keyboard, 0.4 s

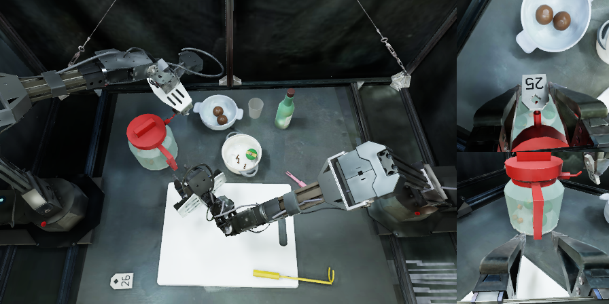R -137 736 298, -66 21 72, 74 0 68, 34. L -147 688 481, 18 97 17, 67 0 -74, 36. Camera 811, -1 90 44, 100 1 0

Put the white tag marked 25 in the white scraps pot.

L> d35 r11 s21 k2 e1 j2 x36
